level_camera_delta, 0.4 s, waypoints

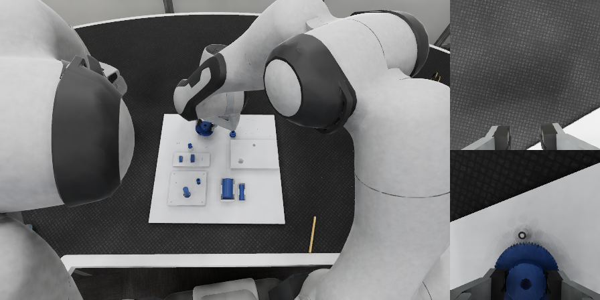R -61 762 551, -17 98 -10, 93 13 -36, 32. L -326 637 471, 0 100 0, 47 0 88, 24. Camera 809, 0 86 51, 100 0 0

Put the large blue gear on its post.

R495506497499500500489 L500500500500500500501
